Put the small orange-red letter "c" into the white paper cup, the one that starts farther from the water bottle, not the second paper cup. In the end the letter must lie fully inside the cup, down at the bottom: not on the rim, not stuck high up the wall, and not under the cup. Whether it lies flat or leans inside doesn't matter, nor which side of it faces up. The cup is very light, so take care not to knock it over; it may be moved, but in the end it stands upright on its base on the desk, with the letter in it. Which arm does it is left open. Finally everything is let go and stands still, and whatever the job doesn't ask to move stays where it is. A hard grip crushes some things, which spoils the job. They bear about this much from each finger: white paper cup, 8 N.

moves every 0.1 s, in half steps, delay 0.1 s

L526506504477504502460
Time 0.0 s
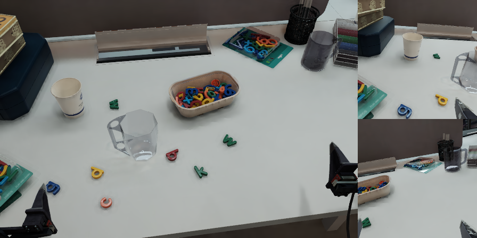C548 R576621339488508599598519510088 L433623321499512599600491502088

L553512509454508506460
L563518511444508509467
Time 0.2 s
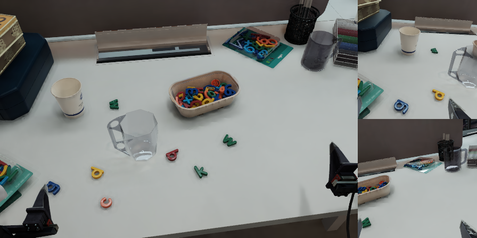C548 R576621339488508599598519510088 L436624322503522598600492499066

L557526512441506510487
L555534509439506510500
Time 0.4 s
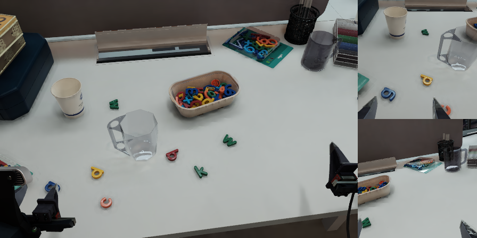C548 R576621339488508599598519510088 L443626323506540592600495496046

L556536507439506510500
L552542505439506510500
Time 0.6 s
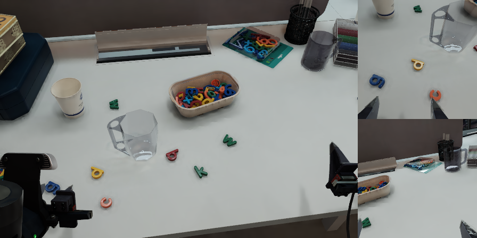C548 R576621339488508599598519510088 L451630324508562578600498492044

L548548504439506510500
L542552501442508508500
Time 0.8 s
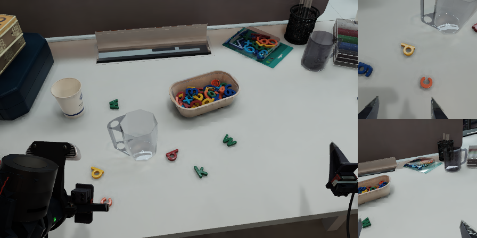C548 R576621339488508599598519510088 L454633325507573568600499491044

L539552498444508507500
L527542495457508505500
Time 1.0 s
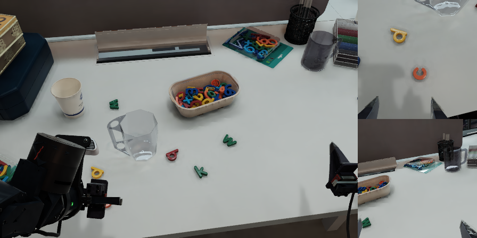C548 R576621339488508599598519510088 L458638326506584554599500489044

L519534493467506503500
L509518493481504503500
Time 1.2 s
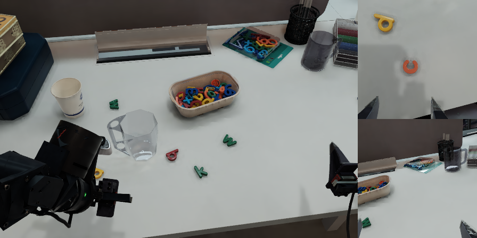C548 R576621339488508599598519510088 L461642325506591540599500486044

L503506496492502501500
hold
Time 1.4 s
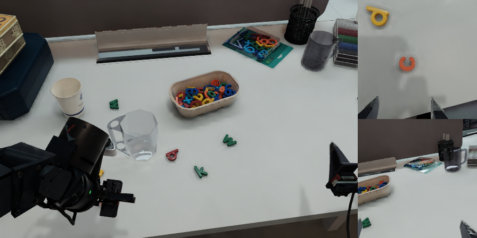C548 R576621339488508599598519510088 L462643325506593537599500485044

hold
hold
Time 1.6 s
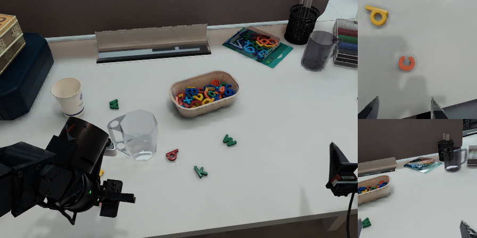C548 R576621339488508599598519510088 L462643325506593537599500485044

hold
L498528510496502501500
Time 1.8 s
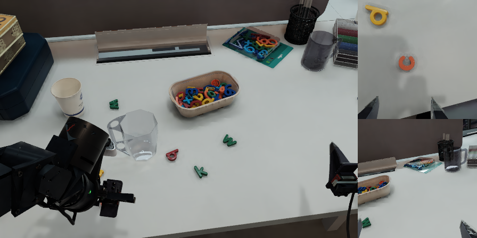C548 R576621339488508599598519510088 L462643325506593537599500485044

L498550522
L500548522
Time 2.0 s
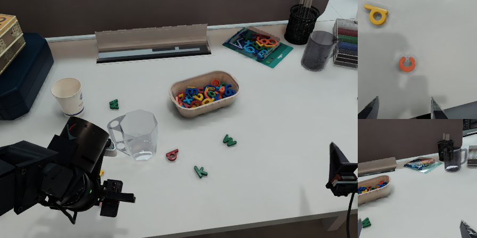C548 R576621339488508599598519510088 L461648327505594535599500485044

L503538521500504500500
L503534519
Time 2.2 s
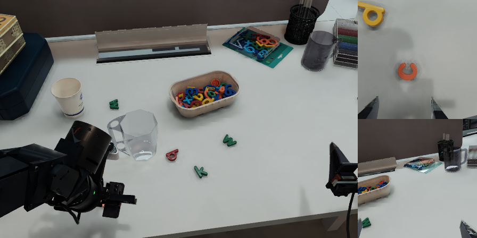C548 R576621339488508599598519510088 L461650328505594534599500485044

L502536514498504500500
L502530513
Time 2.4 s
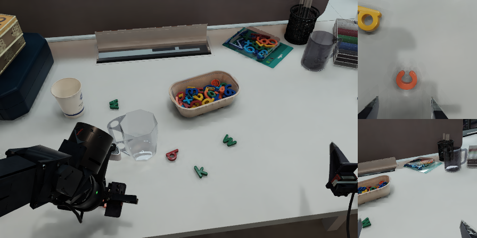C548 R576621339488508599598519510088 L461654329505594534599500484044

L502522511
L503518507
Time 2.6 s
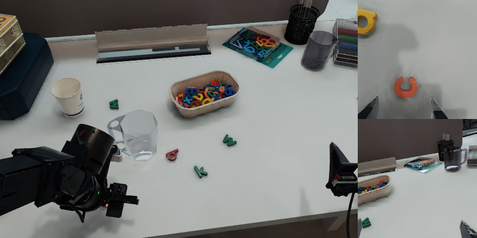C548 R576621339488508599598519510088 L462656331506594533599500483044

L501516506
L501516506
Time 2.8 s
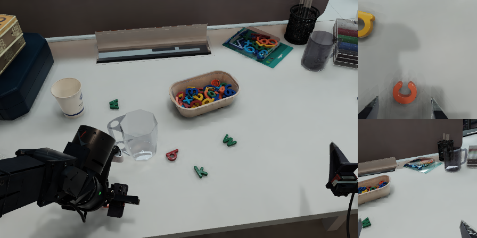C548 R576621339488508599598519510088 L462657331506594533599500483044

L501516506
L501518504
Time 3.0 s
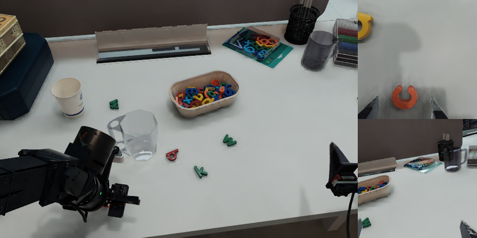C548 R576621339488508599598519510088 L462659332506594533599500483044

L500514502
L500508502
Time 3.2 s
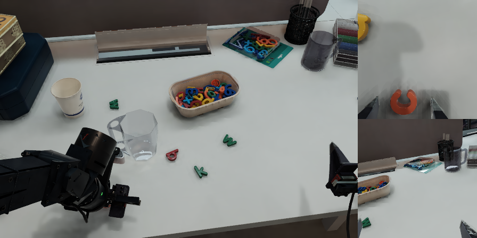C548 R576621339488508599598519510088 L462660332506594534599500483044

L500504500
L500506498
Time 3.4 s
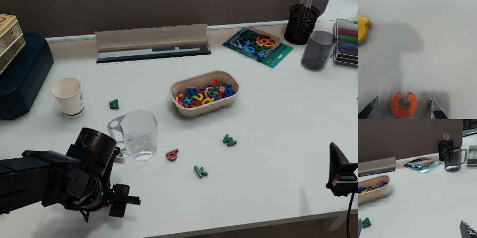C548 R576621339488508599598519510088 L462660333506594534599500483044

L500506498
L500506498
L501504496
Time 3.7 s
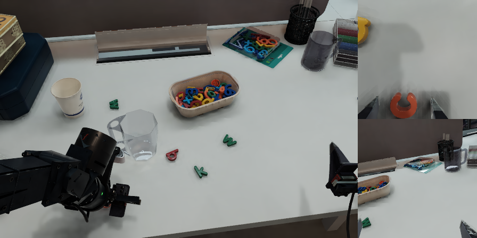C548 R576621339488508599598519510088 L462660333506594534599500483044

L501504496
L499504496
L499504496
L501504496
L501504496
L501504496
L501504496
L501504496498500500467
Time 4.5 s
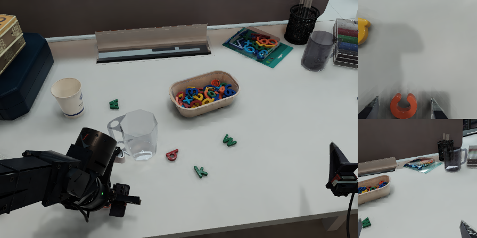C548 R576621339488508599598519510088 L462660333506594534599500483044

L501504496498500500467
L499504494496500499479
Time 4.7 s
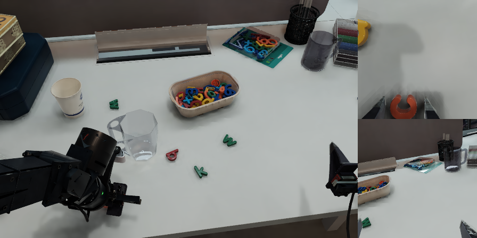C548 R576621339488508599598519510088 L462660333506593535599500483027

L499504492496500499489
L499504492496500499489
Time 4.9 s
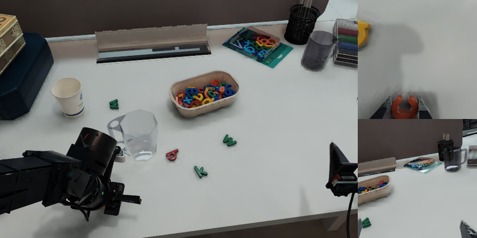C548 R576621339488508599598519510088 L462660333506593535599500483022

L499504494496500501489
L499482494
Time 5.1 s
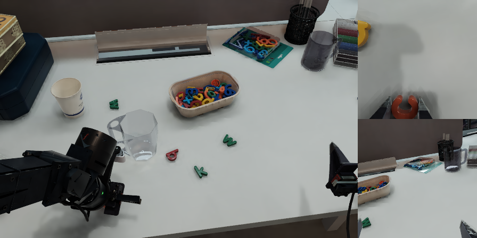C548 R576621339488508599598519510088 L462660333506593535599500483022

L497460495
L495422503500498500490
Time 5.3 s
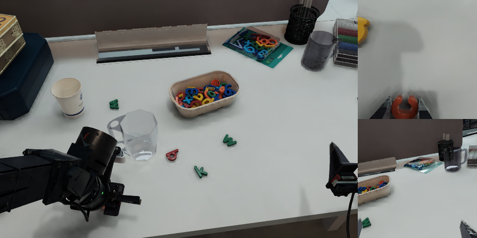C548 R576621339488508599598519510088 L462660332506595532599500483022

L497392518506494499490
L486378532506492499490
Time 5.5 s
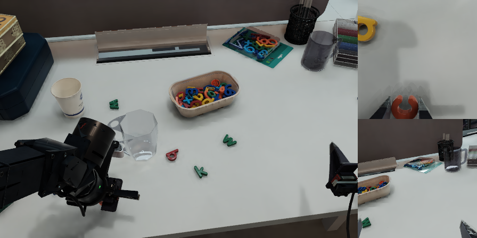C548 R576621339488508599598519510088 L462652333506595532599499483022

L475376542502490500490
L460398570502490502490
